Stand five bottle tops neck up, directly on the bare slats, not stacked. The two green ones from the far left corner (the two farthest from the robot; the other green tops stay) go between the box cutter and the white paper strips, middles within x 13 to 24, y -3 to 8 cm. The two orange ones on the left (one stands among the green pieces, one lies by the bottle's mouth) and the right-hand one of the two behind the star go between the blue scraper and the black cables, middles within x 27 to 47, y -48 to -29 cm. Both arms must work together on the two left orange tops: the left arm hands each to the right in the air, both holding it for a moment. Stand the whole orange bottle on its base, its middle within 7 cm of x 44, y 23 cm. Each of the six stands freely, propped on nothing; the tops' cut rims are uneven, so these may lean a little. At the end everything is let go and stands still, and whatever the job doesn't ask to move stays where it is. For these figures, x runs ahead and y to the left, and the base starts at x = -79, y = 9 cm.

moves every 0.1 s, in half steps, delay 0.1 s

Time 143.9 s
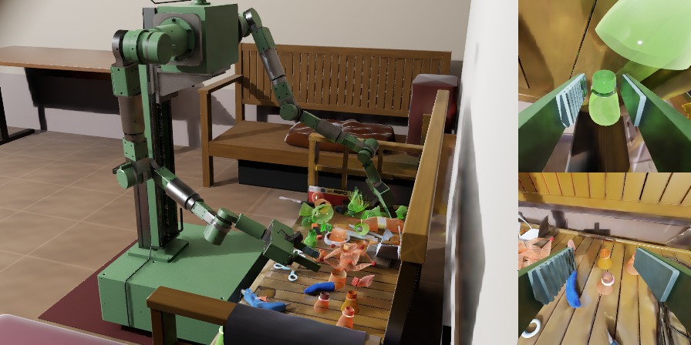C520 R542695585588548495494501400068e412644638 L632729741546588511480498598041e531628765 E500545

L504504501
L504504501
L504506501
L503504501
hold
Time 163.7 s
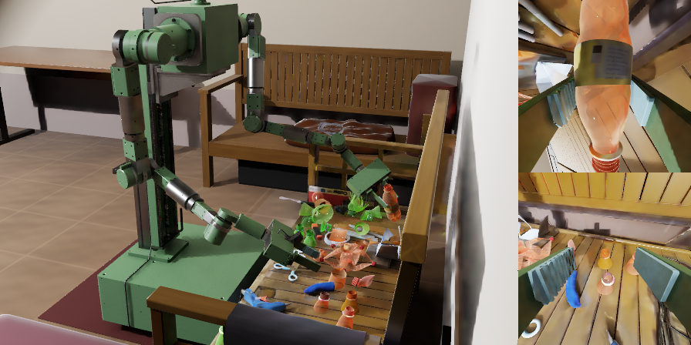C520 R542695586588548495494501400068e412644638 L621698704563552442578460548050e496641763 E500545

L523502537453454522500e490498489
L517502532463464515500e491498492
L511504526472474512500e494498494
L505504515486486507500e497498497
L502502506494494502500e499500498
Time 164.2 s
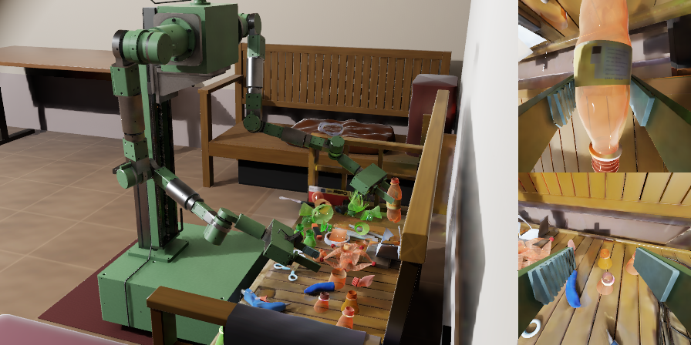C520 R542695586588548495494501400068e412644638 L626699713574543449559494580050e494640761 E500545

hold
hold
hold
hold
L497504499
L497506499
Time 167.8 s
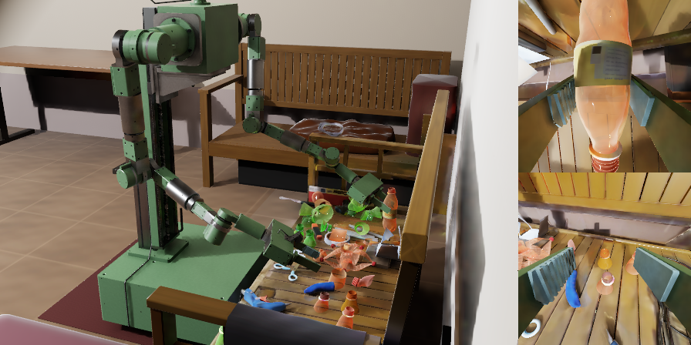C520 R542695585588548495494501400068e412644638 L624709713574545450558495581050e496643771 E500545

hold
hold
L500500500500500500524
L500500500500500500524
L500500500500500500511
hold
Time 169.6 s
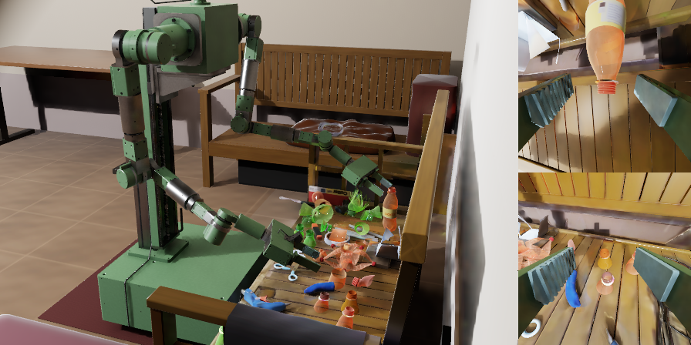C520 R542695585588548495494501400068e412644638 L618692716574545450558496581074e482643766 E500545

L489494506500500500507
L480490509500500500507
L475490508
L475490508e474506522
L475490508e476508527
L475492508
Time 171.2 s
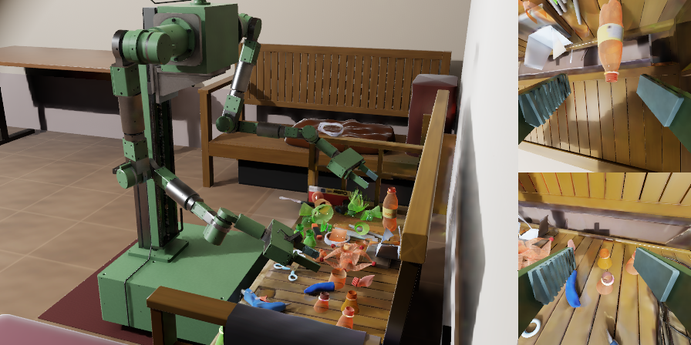C520 R542695585588548495494501400068e412644638 L604686722574545450558496581080e469645774 E500545

L492496503e494502513
L492498503e494502513
L492498503
L492496503
L492496503
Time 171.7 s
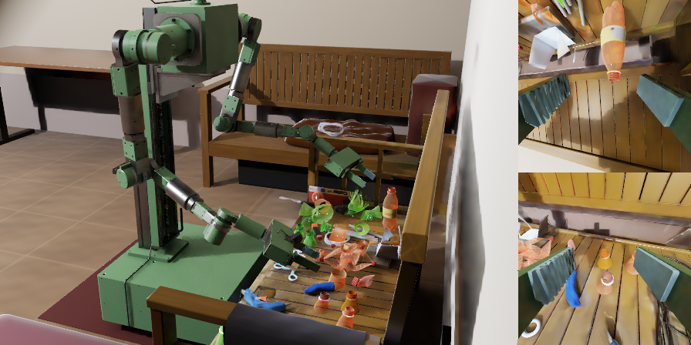C520 R542695585588548495494501400068e412644638 L602685722573545450558496581080e466645775 E500545

L492498503
L492498503
L492496503
L492496503
L492496503
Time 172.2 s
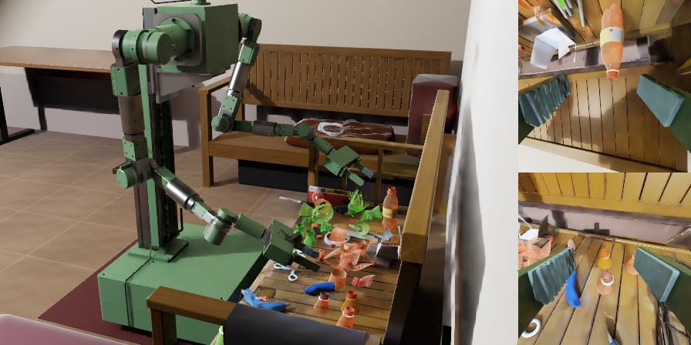C520 R542695585588548495494501400068e412644638 L600684723574545450558496581080e465644776 E500545

L496498501
hold
hold
hold
hold
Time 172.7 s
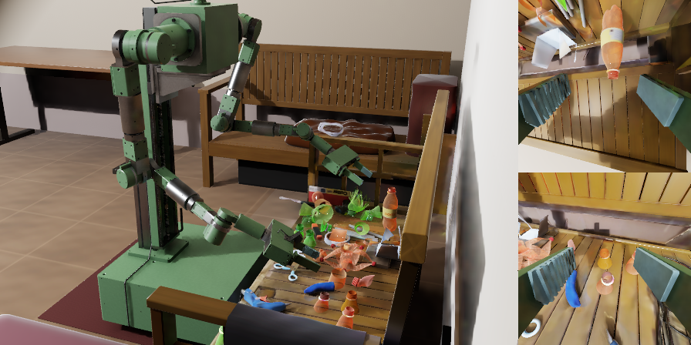C520 R542695585588548495494501400068e412644638 L600683723574545450558496581080e464644776 E500545

hold
hold
hold
hold
hold
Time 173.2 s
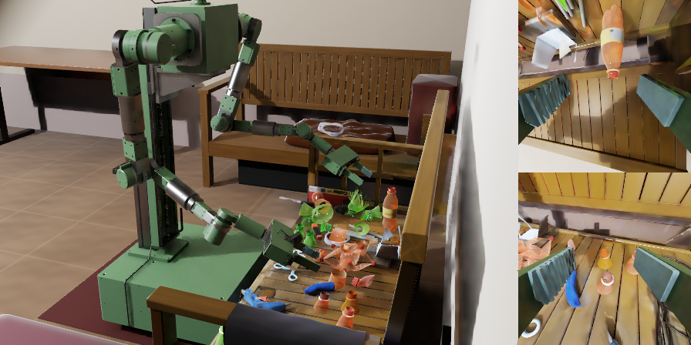C520 R542695585588548495494501400068e412644638 L599683723574545450558496581080e464644776 E500545

hold
hold
hold
hold
hold
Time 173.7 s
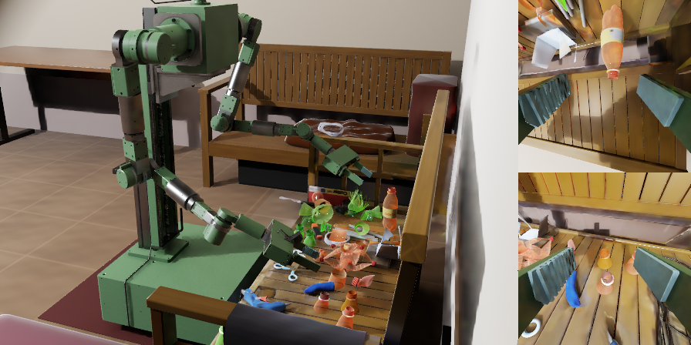C520 R542695585588548495494501400068e412644638 L599683723574545450558496581080e464644776 E500545

done
